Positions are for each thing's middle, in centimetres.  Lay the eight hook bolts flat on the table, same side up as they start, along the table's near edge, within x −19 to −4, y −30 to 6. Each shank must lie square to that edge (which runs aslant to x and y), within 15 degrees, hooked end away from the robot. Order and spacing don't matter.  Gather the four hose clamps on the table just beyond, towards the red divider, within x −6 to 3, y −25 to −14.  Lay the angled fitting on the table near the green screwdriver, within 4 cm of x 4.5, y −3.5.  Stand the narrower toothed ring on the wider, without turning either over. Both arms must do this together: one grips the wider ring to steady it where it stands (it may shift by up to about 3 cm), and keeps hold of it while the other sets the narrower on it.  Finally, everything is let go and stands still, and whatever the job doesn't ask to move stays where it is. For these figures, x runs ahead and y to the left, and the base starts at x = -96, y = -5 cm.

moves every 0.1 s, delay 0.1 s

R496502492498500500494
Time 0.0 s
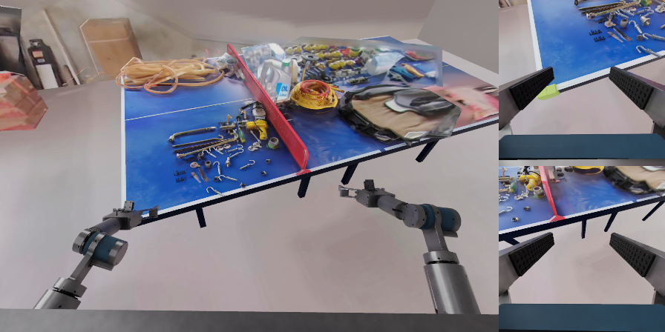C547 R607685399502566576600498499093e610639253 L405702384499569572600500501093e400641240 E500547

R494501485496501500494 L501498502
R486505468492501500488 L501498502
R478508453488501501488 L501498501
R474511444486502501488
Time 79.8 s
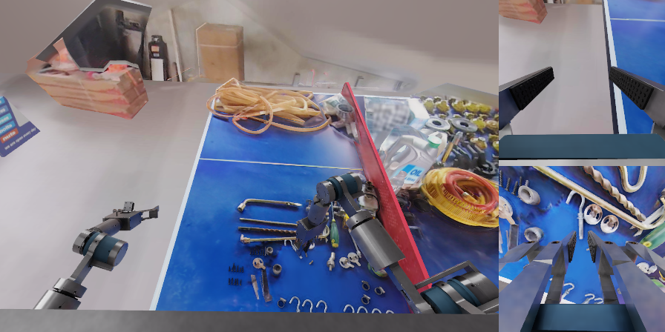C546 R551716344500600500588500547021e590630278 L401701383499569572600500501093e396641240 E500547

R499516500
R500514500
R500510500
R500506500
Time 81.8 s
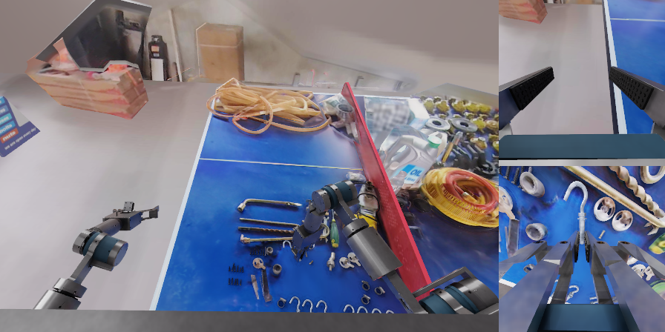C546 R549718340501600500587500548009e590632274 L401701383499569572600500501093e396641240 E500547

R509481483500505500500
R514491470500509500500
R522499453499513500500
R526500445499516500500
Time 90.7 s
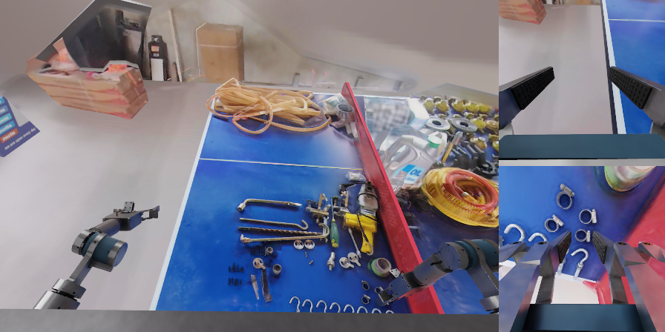C546 R616721304500600499597500524039e635631230 L403701382501569572600500499090e395641238 E500547

R496469502501499500500 L544502473498517500488
R481477510504495501500 L550504467498519500488
R467487515507491502500 L553503466498520501488
R450494522510487503500 L555503465497520501488
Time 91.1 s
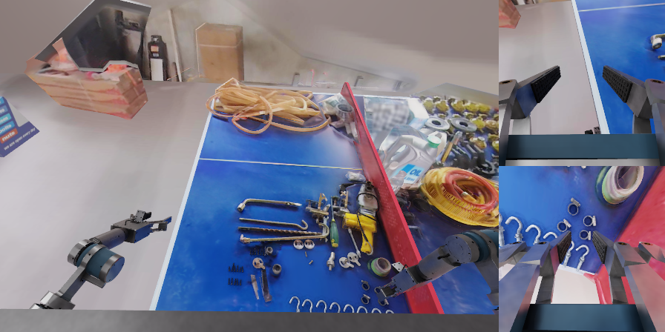C546 R609710308499600504595500530039e635631232 L424702369520571567596501470071e386639234 E500547

R440499527511485504500 L555503465497520501488
R435500529511484506500 L554503465497521501488
R434500530511484507500 L554503465498521501488
R434500529511484507500 L553503466498520501490
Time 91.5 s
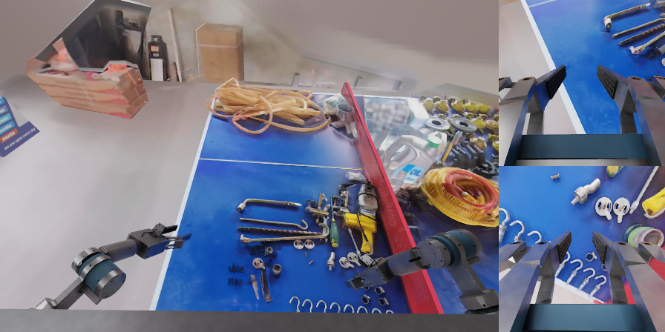C546 R586710318490598518587500550039e629634234 L445703356536574557584500446054e379637234 E500547

R435499529511484508500 L554503466498520501495
R435499529510484509500 L554502466498520502500
R434499528509485509500 L554502466498520502500
R434499529509485510500 L554501466498521502500e501498530
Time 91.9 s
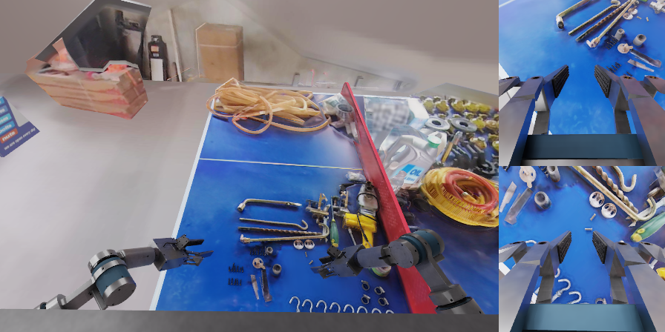C546 R559710331474592528572499569039e621637239 L468704341550576542564500423048e376637242 E500547

R434499529508484510500 L554501466499521502500e506499532
R438498527507486510500 L551501469499519502500
R441497526506487510500 L548501470499518502500
R459503518504490508500 L534500480500513501500
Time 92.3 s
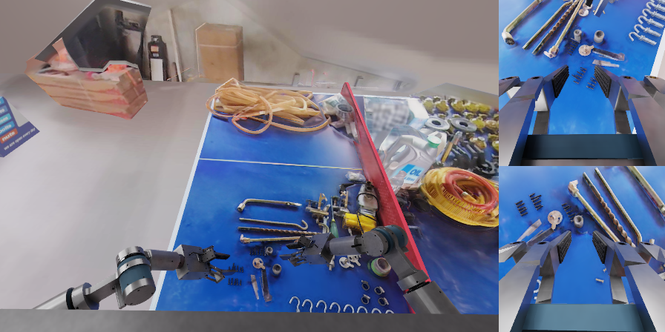C546 R533710343454584530554500584039e613639248 L490705327557579524538500408048e379637253 E500547

R473507512503494505500 L521500488500508500500
R487510505501498502500 L510500494499503500500e515505495
R496509502 L503499498e514506489
R500505500
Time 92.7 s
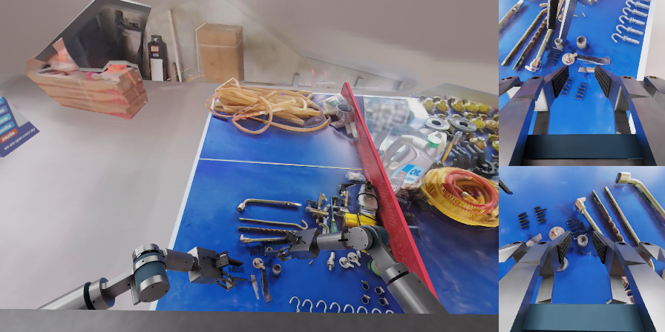C546 R523714347447580529548500588039e609639252 L498705322559579517528500404048e385637257 E500547

hold
hold
hold
R498505501
R497509502
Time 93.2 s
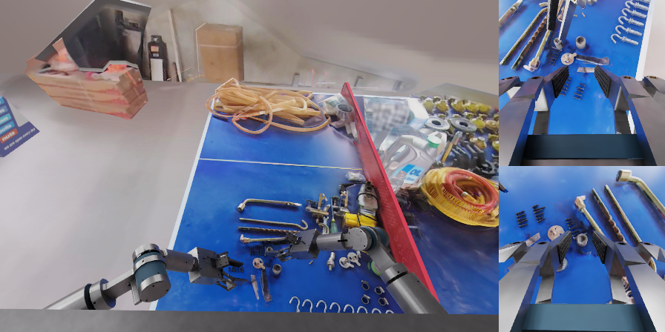C546 R523715347447580529548500588039e608639253 L498705321559579517529499404048e386638255 E500547

R498511501499500501500
R499512501
R499511501
R499508500
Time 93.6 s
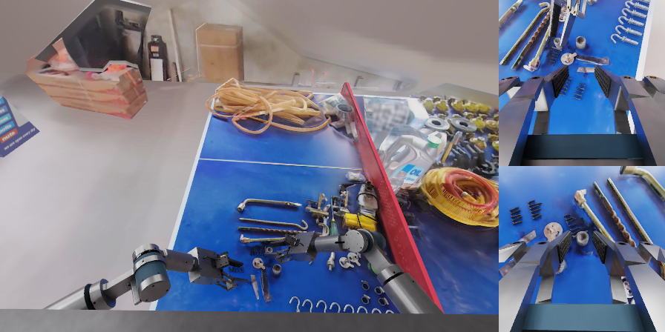C546 R522719348446579528548501588039e607639253 L498705321559579517529499404048e386638255 E500547

R500504500
R500502500
R499501500500500500494
R499501500500500500494
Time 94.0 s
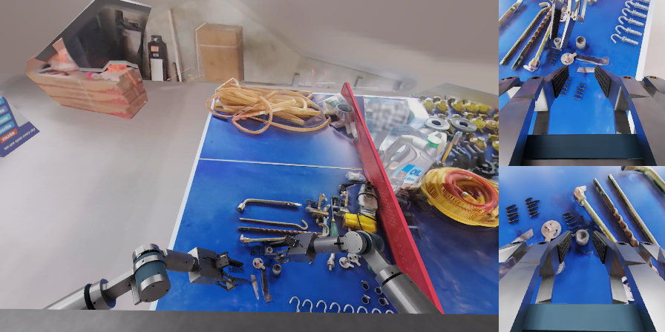C546 R522721348446579529548501588038e606639253 L498705321559579517529499404048e386638255 E500547

R500500500500500500488
R500500500500500500488
R500500500500500500488
R500500501500500500494
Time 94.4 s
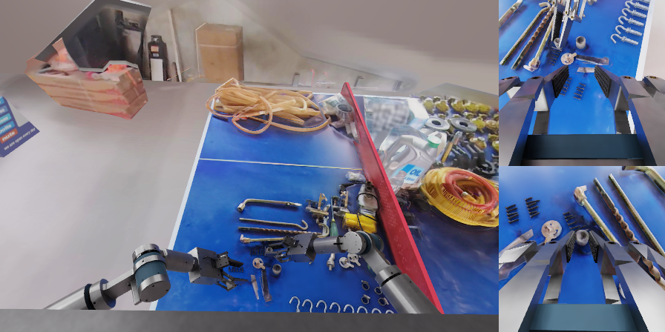C546 R522721348446579529548501588025e606639253 L498705321559579517529499404048e386638255 E500547

R500500500500500500495
R500491500500500500494
R500483500500500500504
R502474499501498500500
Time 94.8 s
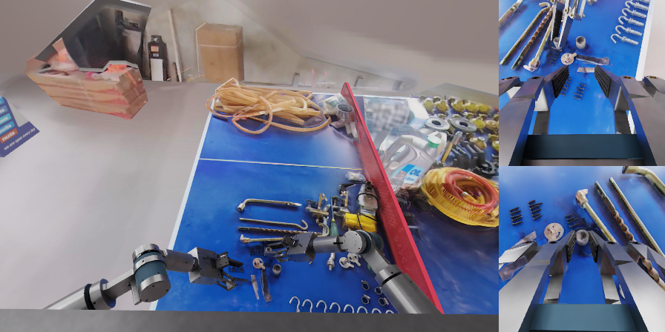C546 R521719347446579528547501588024e607639253 L498705321559579517529499404048e386638255 E500547

R504469498501496500500 Le506503494
R514477490500483500500 L507500503501500499500e511504493
R523487482500470499500 L515500505501500497500
R534494478499462500500 L532500510502500494500
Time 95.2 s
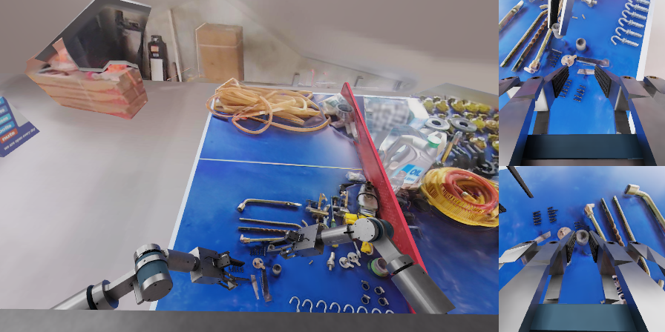C546 R525708344441579518529500596024e612637258 L500705322560578517528500404048e389639254 E500547

R537497473499455500500 L546500514503500491500
R528497482499467500500 L551498516503500490500
R516497490499481500500 L550498516503500490500
R506498495500491500500 L537509512503500493500e527502501
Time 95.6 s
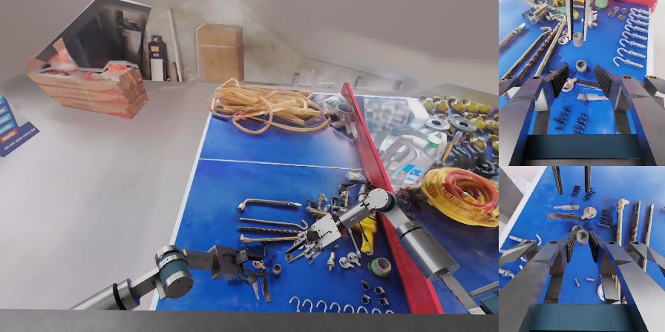C546 R538708335441579486477500597024e617629274 L518705328569570520528500404048e398640256 E500547

L523521508502500495500e521501500
L510525503
L503525501
L501514501
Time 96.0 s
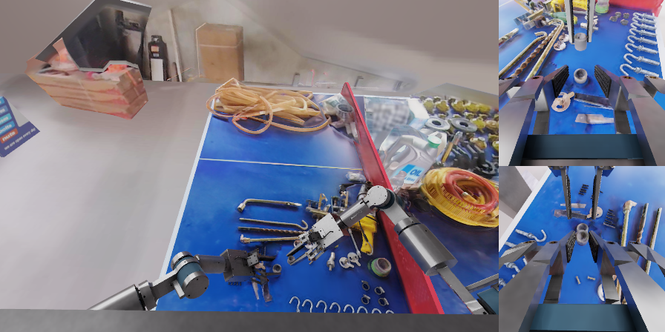C546 R540708334442579482472501596024e616628277 L527715330573565522528501404048e405640257 E500547

L500503500
hold
hold
hold
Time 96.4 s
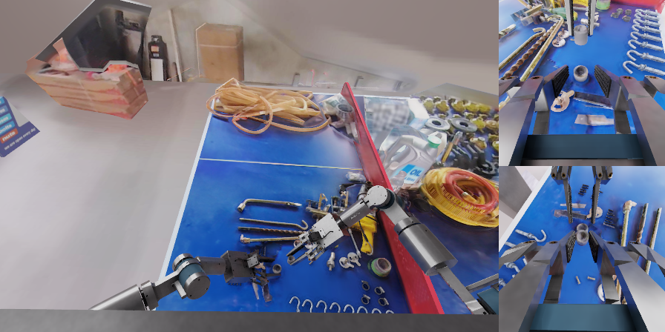C546 R539708334442579482472501596024e616628277 L527716330573565522528500404048e405640258 E500547

hold
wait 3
L504503501
L507507503499500501500
R498500499 L505509502
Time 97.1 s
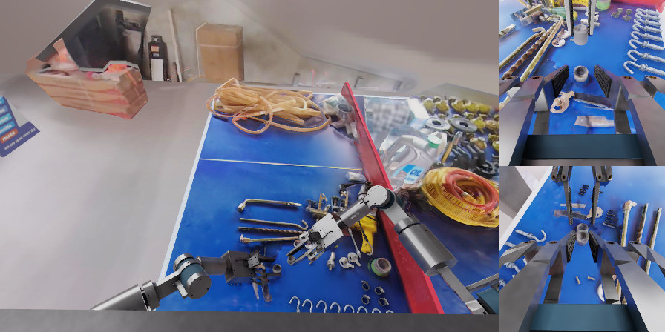C546 R539708334442579482472501596024e616628277 L528717330573565521528500404048e406640258 E500547

R495500498 L503509502
R489500496 L501509501
R484500495 L500506501
R481502494 L499503500
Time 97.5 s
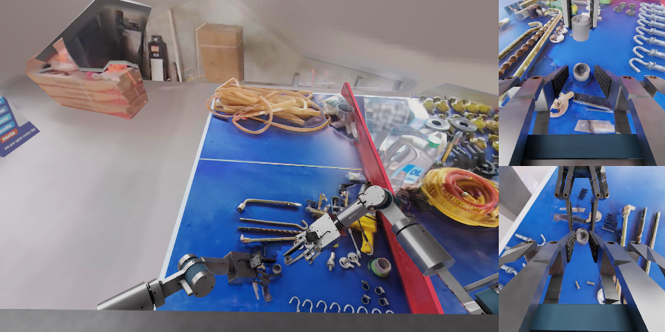C546 R535707333441579483472501596024e615629276 L529721331572566521528500404048e408639260 E500547

R480503494 L500502500
R484506495 L500501500500500500494
R490508497 L500501500500500500494
R495510498 L500500500500500500488
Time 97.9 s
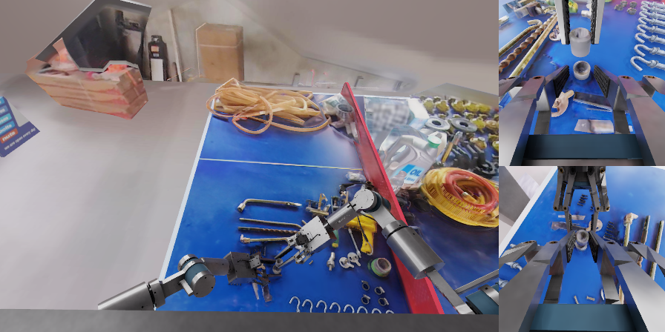C546 R528708331441579483472500596024e611630276 L529722331572566521528500404044e409639260 E500547

R499511499 L500500500500500500488
R500506500 L500500500500500500488
L500500500500500500493
L500500500500500500495
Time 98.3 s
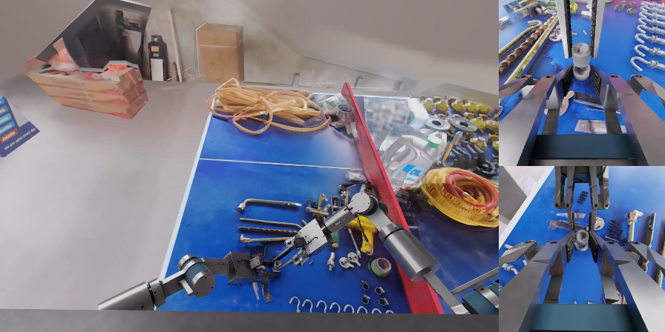C546 R528711331441579483472501596024e610630276 L529722331573566521528500404031e409639260 E500547

L500500500500500500495
R501504499500499501500 L500500500500500500495
R501507500 L499500500500500500505
R501507500 L500500501
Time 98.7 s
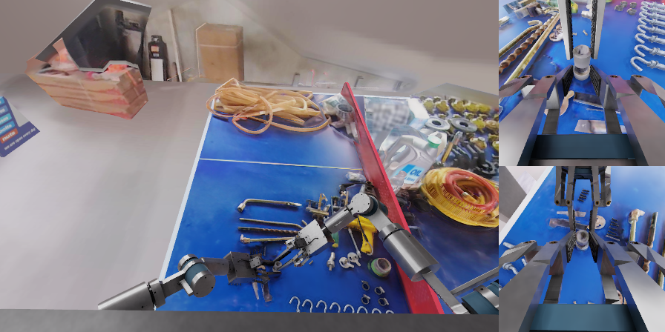C546 R529714330441579482471500596024e610630276 L529722331573565521528500404030e409639260 E500547

R500507500
R500506500
R499505500
R499503500
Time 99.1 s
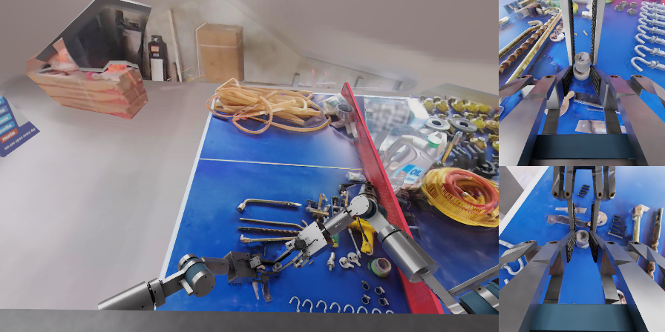C546 R528716331441579482471500596024e609630276 L529722331573566521528500404030e409639260 E500547

R500502500
hold
hold
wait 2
R500501500500500500514
